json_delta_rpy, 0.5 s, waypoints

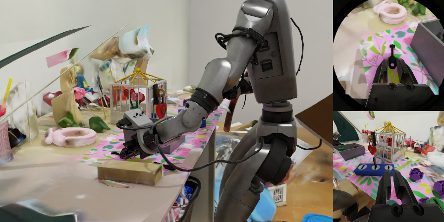R 163 -167 78, 84 52 -14, 53 -85 0, 7. L 293 299 9, 76 -35 -54, -42 -91 0, 17. Camera -66 1226 368, 26 -94 -24, -96 -26 0

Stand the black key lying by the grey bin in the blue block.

{"left": {"position": {"x": -5.9, "y": -12.2, "z": 53.6}, "rotation": {"roll": 4.2, "pitch": -2.0, "yaw": -0.4}, "grip": 0.00}}
